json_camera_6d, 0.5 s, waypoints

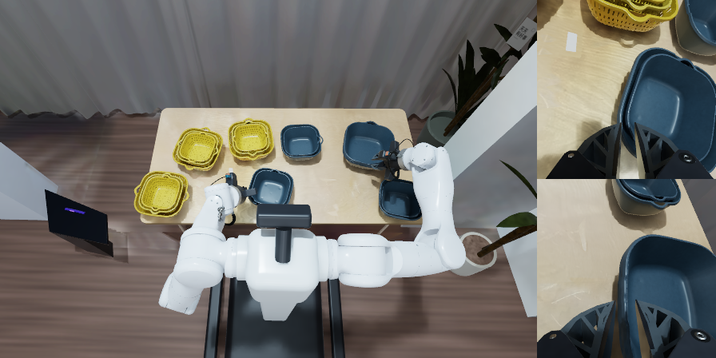R 425 -66 1283, -45 1 89, 24 -96 13, 18. L -86 56 1239, 26 -5 96, 94 -20 -27, 12. Camera 1240, 0 -46 -89
{"right": {"position": [0.425, -0.066, 1.283], "rotation": [-0.863, -0.271, -0.426, 0.237, -0.963, 0.131], "gripper": 0.018}, "left": {"position": [-0.086, 0.056, 1.239], "rotation": [-0.209, -0.978, 0.005, 0.942, -0.202, -0.269], "gripper": 0.012}}

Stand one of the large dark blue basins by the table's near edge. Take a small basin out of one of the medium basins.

{"right": {"position": [0.433, -0.066, 1.282], "rotation": [-0.882, -0.228, -0.412, 0.187, -0.972, 0.140], "gripper": 0.018}, "left": {"position": [-0.081, 0.063, 1.235], "rotation": [-0.195, -0.979, 0.058, 0.939, -0.204, -0.277], "gripper": 0.012}}
